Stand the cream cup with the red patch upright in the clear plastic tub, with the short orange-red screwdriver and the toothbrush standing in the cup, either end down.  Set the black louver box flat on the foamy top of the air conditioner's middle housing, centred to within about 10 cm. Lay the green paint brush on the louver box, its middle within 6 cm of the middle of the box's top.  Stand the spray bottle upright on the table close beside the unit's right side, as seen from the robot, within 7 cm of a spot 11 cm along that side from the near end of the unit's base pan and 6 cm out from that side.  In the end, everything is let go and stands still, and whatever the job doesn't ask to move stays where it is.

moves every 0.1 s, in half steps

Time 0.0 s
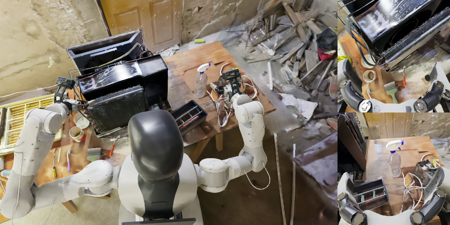C561 R566703413469525592595500532127e608756325 L401698382518560578598499478126e361702272

L474512486492488500500
L449524473483476503500
L419536456473464502493
L401542446467456503493
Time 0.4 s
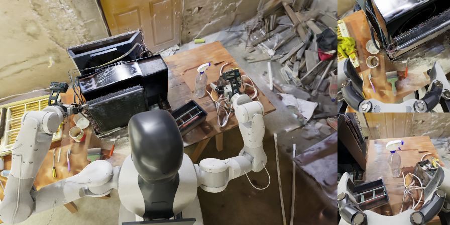C561 R566703413469525592595500532126e608756325 L388704376503571570600498498122e363698267

L391550444463450502491e548430449
L391558446461448502495e556414457
L390572450457446501493
L397582454454448496495
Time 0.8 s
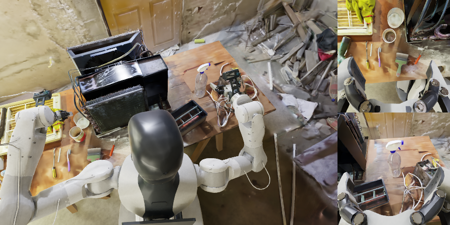C561 R566703413469525592595500532126e608756325 L366717365481588543594503535113e371685263

L407598464453452490493e523426548
L416608474452452486495e515428575
L435620490453456482494
L455628509456462476500
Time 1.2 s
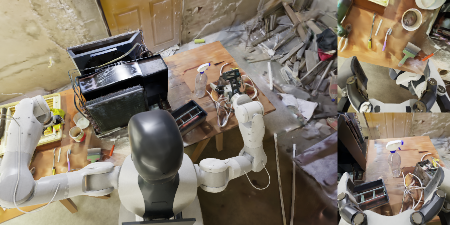C561 R566703413469525592595500532126e608756325 L351739362483598506578509561106e371675278

L486632530465472470500e468514630
L503630544472478468500e474528631
L512620550478486471500
L524612552482490470500
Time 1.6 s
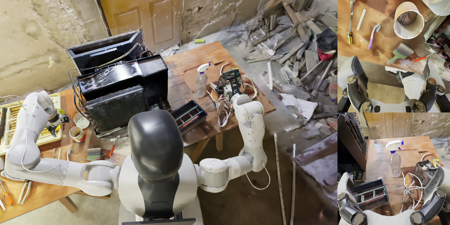C561 R566703413469525592595500532126e608756325 L352764371506599488571504570105e366681303

L524584542489492475500e504530595
L516564532492494482500e514516577
L501530515493498494500
L497512503
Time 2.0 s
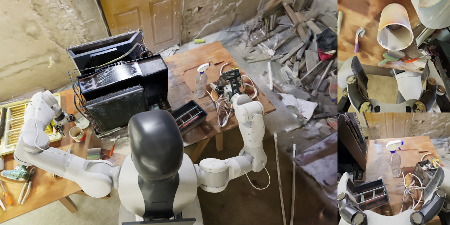C561 R566703413469525592595500532126e608756325 L355774376518597483569500572105e367685316

hold
hold
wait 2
L502520500
L502540500
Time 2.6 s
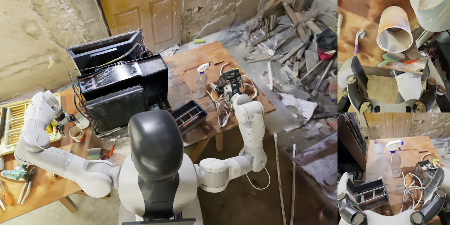C561 R566703413469525592595500532126e608756325 L355777377517597483569501572105e367686317

L502554498
L502558498
L502554498500500500500e503510517
L500548498e505508517
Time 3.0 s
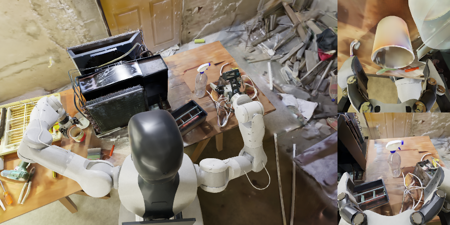C561 R566703413469525592595500532126e608756325 L355787378517597484569500572105e367689320

L499526494500500502460
L499510494500500500460
L500502498500500500468
L500502498500500500482
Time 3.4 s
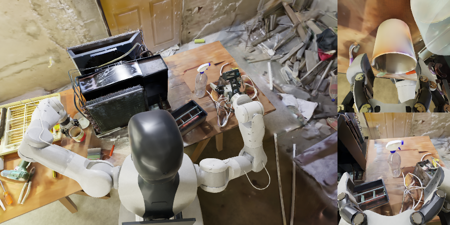C561 R566703413469525592595500532126e608756325 L355789377517597484569500572078e367690320

L500502500500500500482
L500502498500500500482
L498472498
L500442500
L499430504
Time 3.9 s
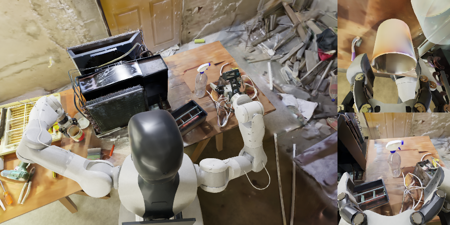C561 R566703413469525592595500532126e608756325 L355782377517597483569500572078e367687319

L499432504
L500460502e514474501
L499486504e513484507
hold
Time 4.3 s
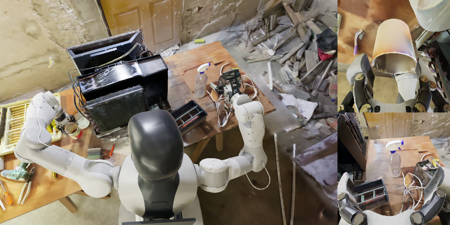C561 R566703413469525592595500532126e608756325 L355776377517597484569500572078e369683318

hold
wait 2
L493482505500486500490
L486466509500472500490
L479452522500460500490
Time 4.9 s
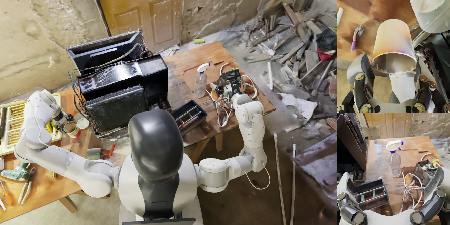C561 R566703413469525592595500532126e608756325 L354772378519597486558500581078e370682319

L479446532500450500490
L490458557502448502490e526490540
L504470578502448502490e534496560
L514494579497462503490
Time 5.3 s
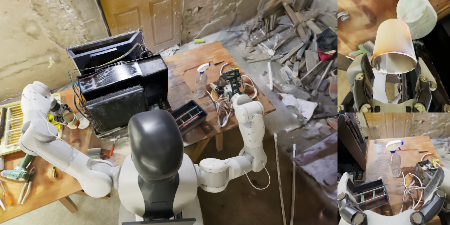C561 R566703413469525592595500532126e608756325 L353764391523597494524500597078e374681326

L522514578500474502490
L526520563500484500490
L521516545500492500490e531514547
L510510522e524504532
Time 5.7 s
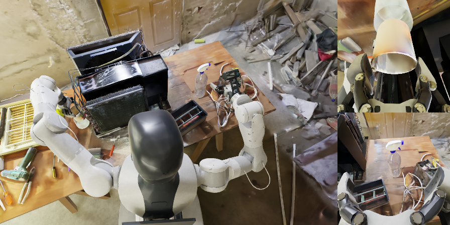C561 R566703413469525592595500532126e608756325 L358766403525597497514499599078e379685336

L493504503
L494502499
hold
hold
L500504502
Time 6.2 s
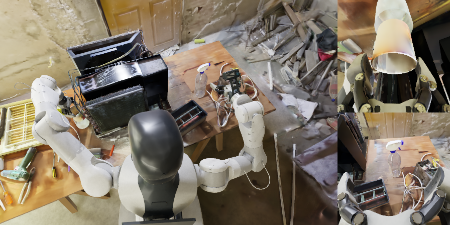C561 R566703413469525592595500532126e608756325 L357767403524597497514500599078e380685337

L498508502
L497510503
L497506503e513502515
L498508502e516498514
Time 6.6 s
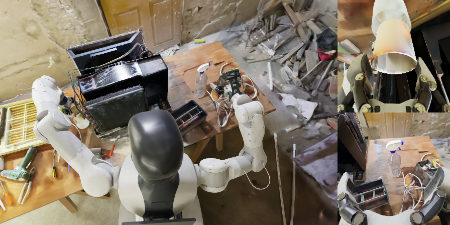C561 R566703413469525592595500532126e608756325 L358769404525597497514499599078e381686339

L493510496
L497512497
L500512500
L500512498
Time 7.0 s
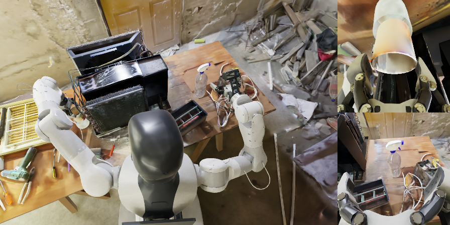C561 R566703413469525592595500532126e608756325 L357771403523597497514500599078e382686340

L500510498
L500506498e510500508
Le510498508
L497502495
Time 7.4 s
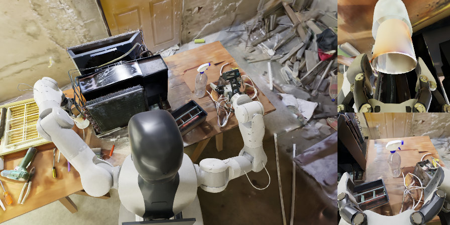C561 R566703413469525592595500532126e608756325 L357771403524597497514500599078e383686341

hold
hold
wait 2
L498518500
L498538500
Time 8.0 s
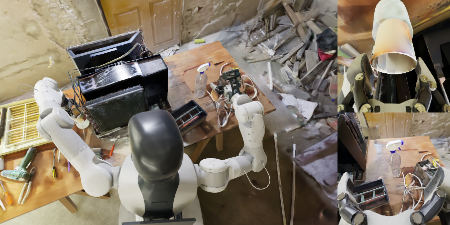C561 R566703413469525592595500532126e608756325 L357774403523597497514500599078e383687341

L498550498
L499550496
L498548498
L498546498e503524515
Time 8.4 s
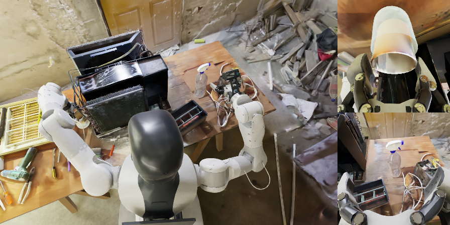C561 R566703413469525592595500532126e608756325 L357784403524597497514500599078e382691342

L498526500498498500514e506514511
L497508497497500503510
L498500502500500502507
hold
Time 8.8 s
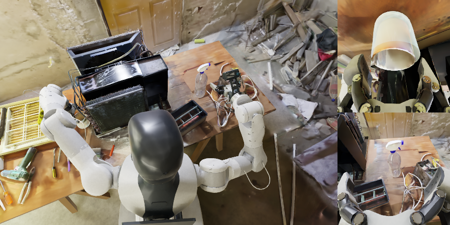C561 R566703413469525592595500532126e608756325 L356786403523597496513501599088e382692343

hold
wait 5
L501472496502502498500
L502442490
L509448449507520495492
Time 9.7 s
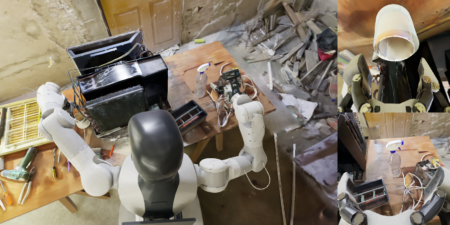C561 R566703413469525592595500532126e608756325 L357779401523597497518499598086e382688340

L518470408514538493492
L528492377515546487486
L534502370517550485490
L535508366517550485485
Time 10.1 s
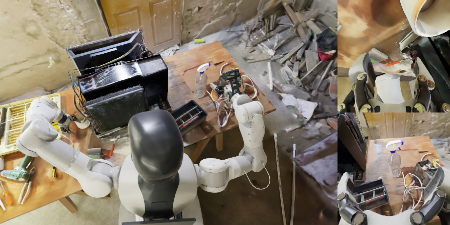C561 R566703413469525592595500532126e608756325 L361778377529596498551486585070e376674320

L535508366517548485490
L537508367517550487485
L538510367517552489490
L549512375516556491485e510476414
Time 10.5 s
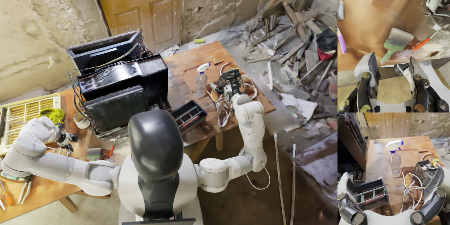C561 R566703413469525592595500532126e608756325 L368780350534594497579473556052e376668301

L559514384515558495489e517476422
L581516417516560499486
L594520440515562507491
L614524485513558515492
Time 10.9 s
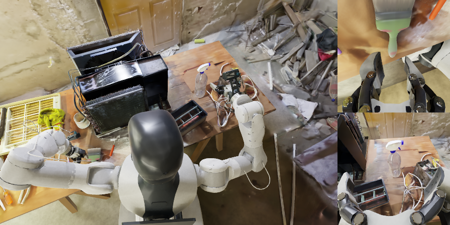C561 R566703413469525592595500532126e608756325 L383784334527596493596474513036e380663292

L626524521512554521500
L620520550509546524500
L610520560507536524500e465536568
L587516553505528517500e467540571
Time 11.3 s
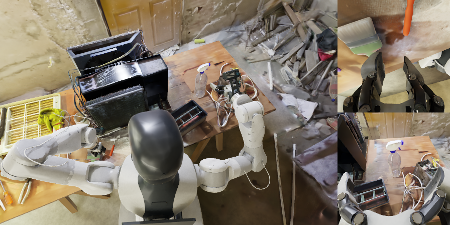C561 R566703413469525592595500532126e608756325 L403789344505600494599494485034e378665300

L569510541504520509500
L536506522501510504500
L517504506
L504502499
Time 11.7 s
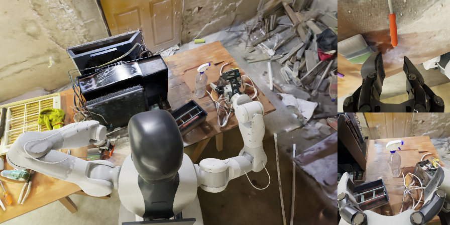C561 R566703413469525592595500532126e608756325 L410790348501600495597497478034e377668308

hold
hold
L502520500500496498500
L502540500
L503552497500494500500
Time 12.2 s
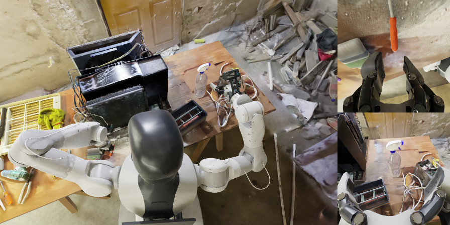C561 R566703413469525592595500532126e608756325 L410795348502600495598497480034e375671311

L503554497500492500500
L503550497
L503546497498496500500
L502528498500496500466
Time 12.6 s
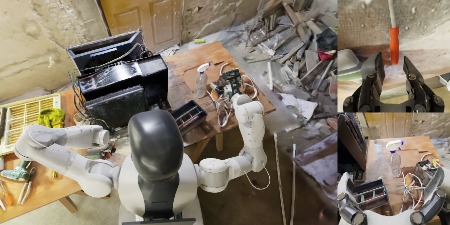C561 R566703413469525592595500532126e608756325 L410804348502600495599498484027e373677318

L502510498500498498466
L502500500500500498480
L500500500500500500486
L500500500500500500486
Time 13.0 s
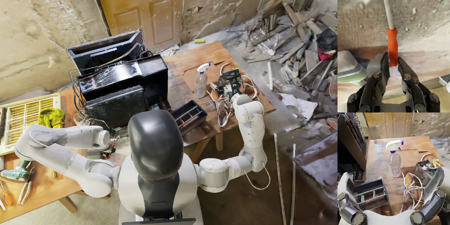C561 R566703413469525592595500532126e608756325 L410805348502600496599497485014e373677318

L500500500500500500486
L502472500
L502446502
L501438506
L499440506
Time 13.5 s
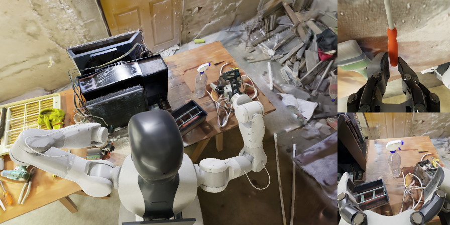C561 R566703413469525592595500532126e608756325 L411795348502600495599497485014e374673312

L499466504
L500490502
hold
hold
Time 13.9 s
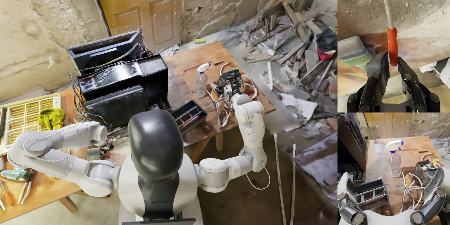C561 R566703413469525592595500532126e608756325 L411792348502600496599497485014e375670308

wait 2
L490492492500486490490
L479484483500472482490
L466476476500456473490
L458470475501448467490
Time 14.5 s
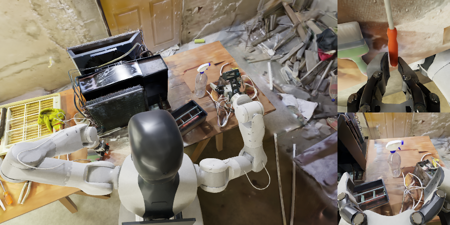C561 R566703413469525592595500532126e608756325 L407788344519598497598481507014e374669296

L450468475499444465490
L448468475499442465490
L445470480499442465490
L446472482497442465490
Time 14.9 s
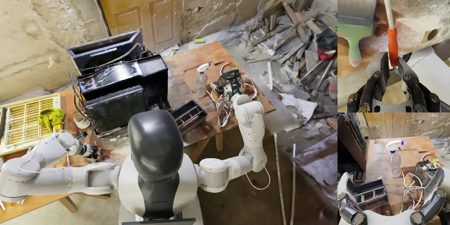C561 R566703413469525592595500532126e608756325 L398781340545589510578456544014e378666282

L447472491495444464490
L448472495495446464490
L448472505495446464490e487520475
L451472510496448462490e482526478
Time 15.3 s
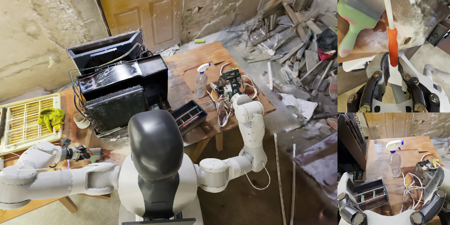C561 R566703413469525592595500532126e608756325 L389774341561574528540441570014e377669277

L452472523496448460490
L451474528494450460490
L452474541493452458490
L452474551493452458490
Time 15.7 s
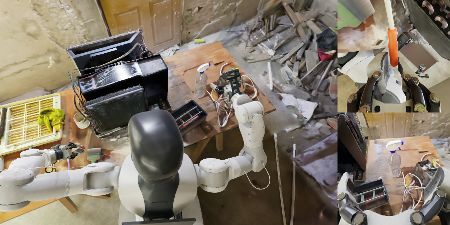C561 R566703413469525592595500532126e608756325 L379768349567555550492439579014e372675277

L455474566493454456490
L457474579493456454490
L460474600493460454490
L461474614493462454490
